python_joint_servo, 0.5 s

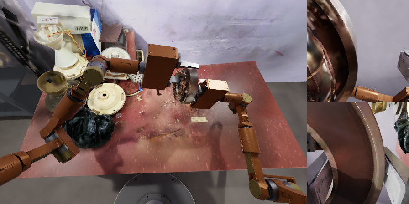R joints 123 -97 -67 -79 95 94 3, 519 -110 223, 0 99 15, -1 15 -99, 31. L joints 33 100 -59 -100 -56 56 -66, 520 -116 345, 0 -98 -18, 0 -18 98, 64. Base. Head 0 62. Camera 213 2 722, 47 0 -88, 0 -100 0
right.servo_j([2.145, -1.700, -1.174, -1.382, 1.655, 1.643, 0.051])
right.gripper.move(0.031)
left.servo_j([0.575, 1.737, -1.033, -1.745, -0.977, 0.980, -1.147])
left.gripper.move(0.064)
base.move(0.000, 0.000, 0.000)
head.move(0.001, 1.082)

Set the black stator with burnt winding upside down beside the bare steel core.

right.servo_j([2.145, -1.701, -1.175, -1.383, 1.662, 1.643, 0.051])
right.gripper.move(0.000)
left.servo_j([0.587, 1.691, -1.063, -1.807, -1.016, 1.019, -1.148])
base.move(0.000, 0.000, -0.001)
head.move(0.000, 1.081)
